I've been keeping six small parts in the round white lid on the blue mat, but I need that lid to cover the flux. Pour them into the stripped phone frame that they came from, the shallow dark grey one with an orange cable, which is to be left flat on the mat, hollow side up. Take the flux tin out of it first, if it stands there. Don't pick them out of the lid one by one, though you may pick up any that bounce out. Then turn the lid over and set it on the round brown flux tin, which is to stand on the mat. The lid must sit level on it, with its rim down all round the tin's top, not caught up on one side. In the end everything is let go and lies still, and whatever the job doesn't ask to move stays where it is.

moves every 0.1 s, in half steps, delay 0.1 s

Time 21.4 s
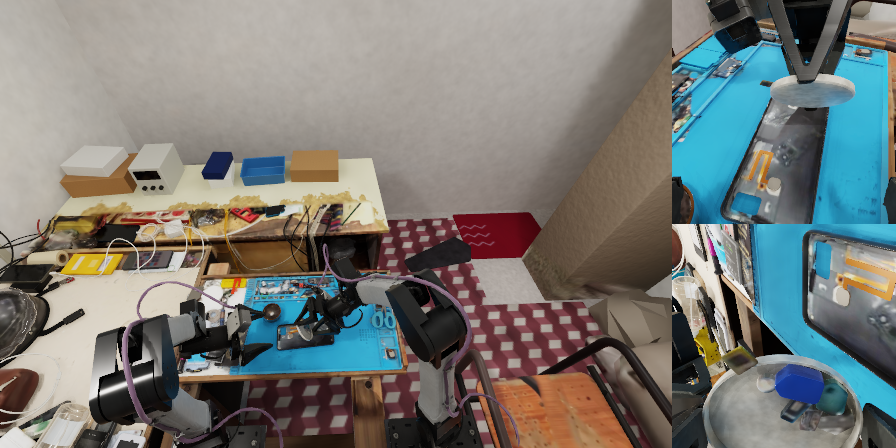C546 R477701342418551473552585501067 L455697340590530530533496406089

R464478505510490526500 L510492497511502480500
R464476507510492526500 L510492497509502481500
R466476506510492526500 L509494495509502481500
R468476504509492524500 L511496495507504481500
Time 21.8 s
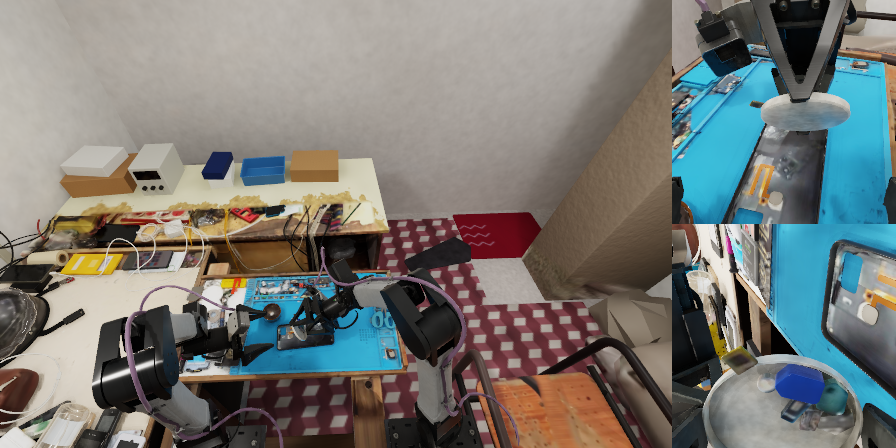C546 R473701342415545473546589505067 L456696340592523530531498405089

R472476504509492522500 L509494495506502484500
R478476504508494519500 L505490496504502486500
R485478505507494515500 L504488499503500489500
R487478504504494513500 L503492497499500490500
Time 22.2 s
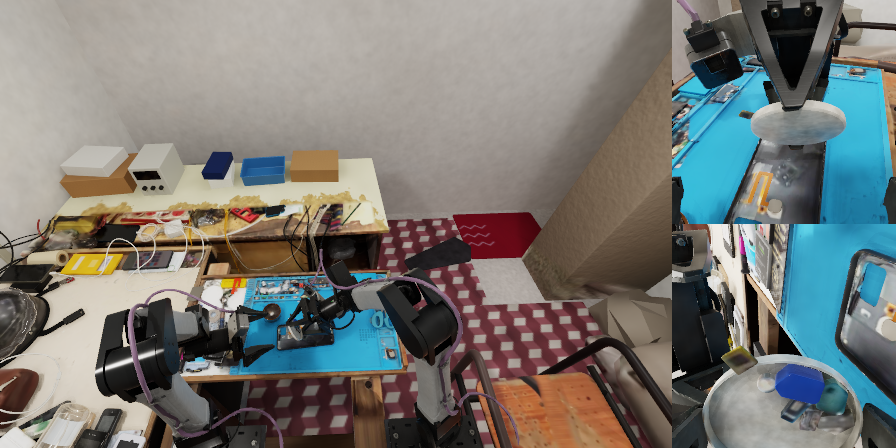C546 R471701342413542473541591507067 L456697340594519530530501405089

R488480502503494511500 L505492494497500490500
R489480503503494511500 L505496494496500493500
R489482503505496509500 L503498497496498495500
R491484505504496507500
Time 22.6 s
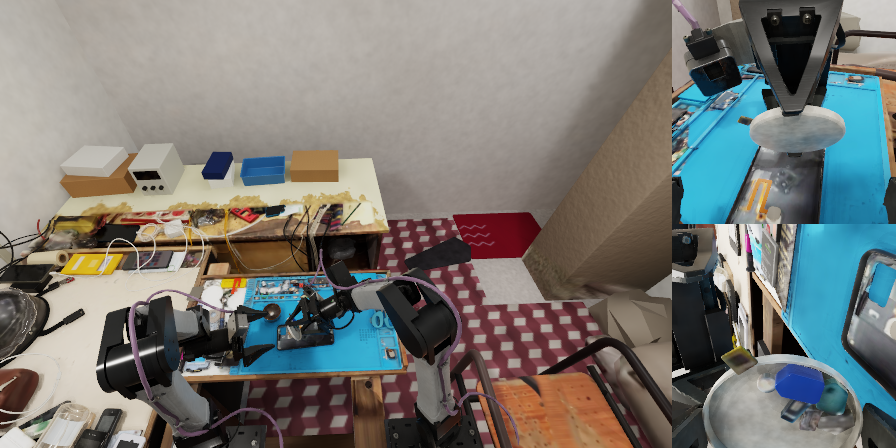C546 R470700342413539472539592508067 L457696340594516530530500405089

R494488506504498505500
R495490506
R499496504
hold
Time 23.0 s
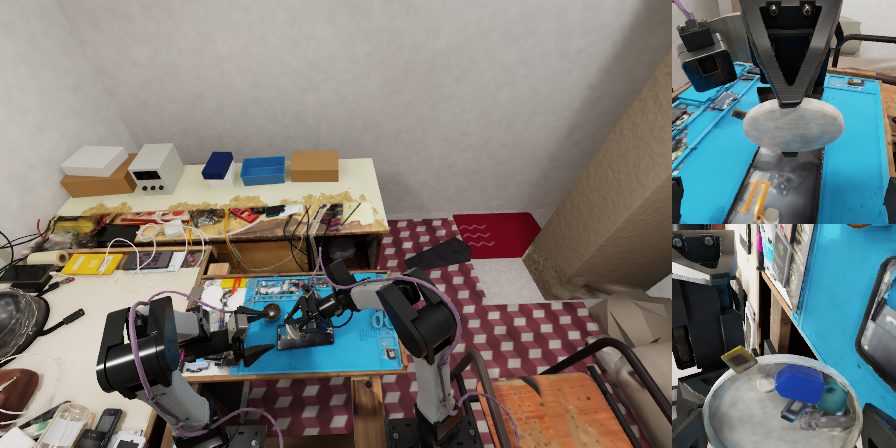C546 R469698342412537471536593509067 L457696340594515530531498405089

hold
hold
hold
hold
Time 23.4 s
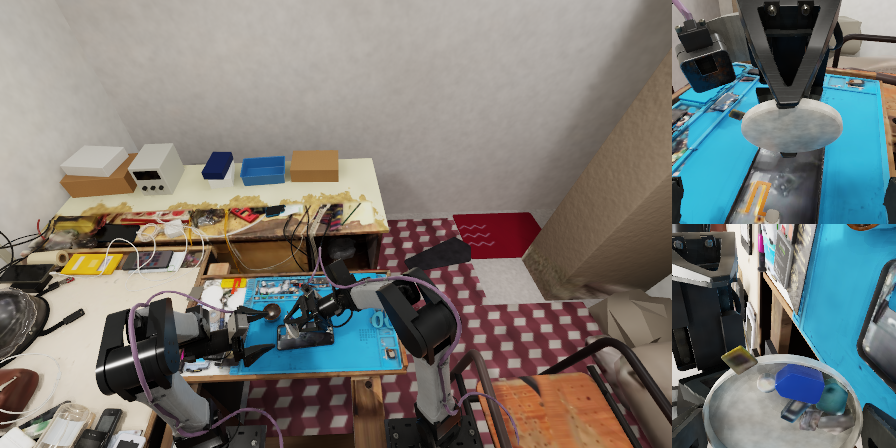C546 R469698343412537471536593510067 L457696340594515530531499405089

L518506503
L537510505
L548512515
L539506538
